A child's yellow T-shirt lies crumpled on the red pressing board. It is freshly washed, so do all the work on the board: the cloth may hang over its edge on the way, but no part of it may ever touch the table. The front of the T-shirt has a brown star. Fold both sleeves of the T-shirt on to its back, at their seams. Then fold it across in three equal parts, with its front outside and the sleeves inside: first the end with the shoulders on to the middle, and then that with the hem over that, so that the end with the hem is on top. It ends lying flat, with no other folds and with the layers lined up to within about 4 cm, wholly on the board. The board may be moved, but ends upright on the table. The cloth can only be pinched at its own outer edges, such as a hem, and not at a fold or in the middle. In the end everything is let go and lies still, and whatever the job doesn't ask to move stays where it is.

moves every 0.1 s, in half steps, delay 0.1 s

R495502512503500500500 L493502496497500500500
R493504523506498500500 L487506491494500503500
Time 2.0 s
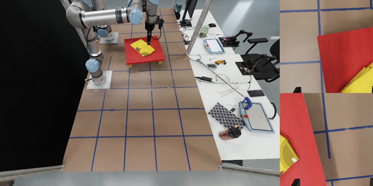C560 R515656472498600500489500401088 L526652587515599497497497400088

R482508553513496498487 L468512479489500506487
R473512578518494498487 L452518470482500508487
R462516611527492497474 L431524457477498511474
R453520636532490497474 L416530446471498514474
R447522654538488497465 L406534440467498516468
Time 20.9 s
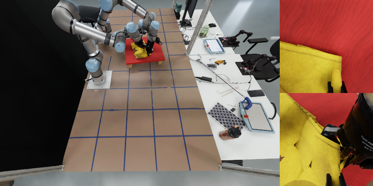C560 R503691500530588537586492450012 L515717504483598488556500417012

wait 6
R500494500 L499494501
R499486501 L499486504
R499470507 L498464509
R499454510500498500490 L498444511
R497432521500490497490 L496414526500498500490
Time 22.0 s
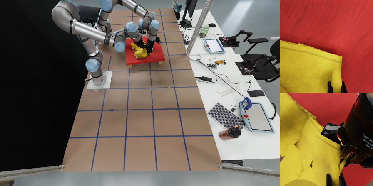C560 R503689501530588537586492450012 L515714504483598488556500417012

R494414530498484496490 L491392537500496500490
R491396546498472490490 L485368559501492499490
R487382559496462486490 L480352576501488499490
R485372567495452482490 L474340592501484499490
R481366575493446481490 L470334602501482499490
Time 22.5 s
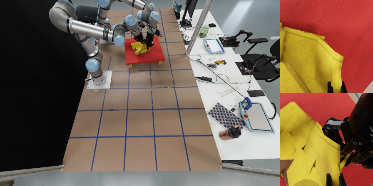C560 R502677505528588539590489459012 L514699510483598488559500419012

R481366572493434478490 L466336607500478500490
R481366569492424474490 L463336607501476501490
R482372556490406469490 L460342604501470501490
R481376545488392462490 L458348600501466501490
R483382531487376458490 L460352596501462499490
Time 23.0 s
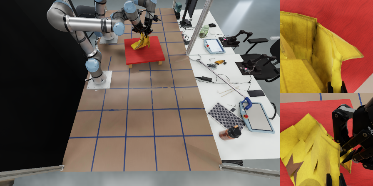C560 R499656516523586546597475499012 L509672527485598486569500427012

R486386522486364453490 L458356591501458499490
R487390515485356451490 L458360591501456499490
R486390509486352450490 L458362589501454499490
R488394505485350448490 L458364586501452499490
R489394501485348448490 L458366583503452500490
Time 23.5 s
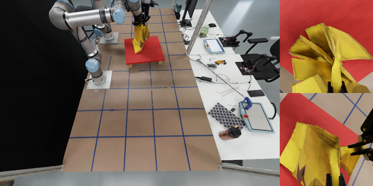C560 R497640519508586550565457563012 L503650541489598484583500444012

R491398492485346448490 L459372576503452500490
R494400486485344448490 L461376570503452500490
R495404479485342448490 L465382563503452500490
R496408472483342447490 L466386556501452499490
R497410468483342447490 L467390551501452499490
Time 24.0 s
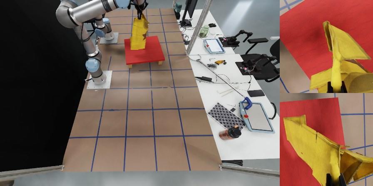C560 R496627517495589545498455589012 L498633551493598483593501464012

R498414463483342447490 L469392550501452499490
R492418464483348450490 L464396546501454499490
R490424464485356454490 L461402543501456499490
R474434466488376460490 L447414535501462499490
R460444469488392465490 L436426529503468500490
